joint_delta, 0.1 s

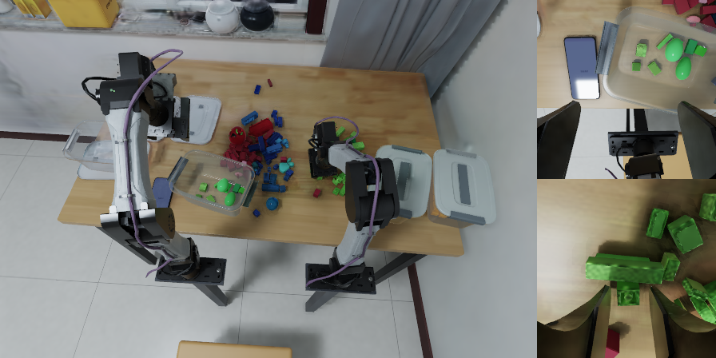R joints 10 101 60 -25 2 0, 356 -177 22, 40 3 -92, 15 -99 3, 34. L joints 11 86 111 -86 6 10, 281 270 310, 50 -2 -87, -2 -100 1, 86. Camera -197 -21 930, 50 3 -87, 6 -100 0

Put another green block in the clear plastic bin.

R499501499498495500495 L500500500500500500501
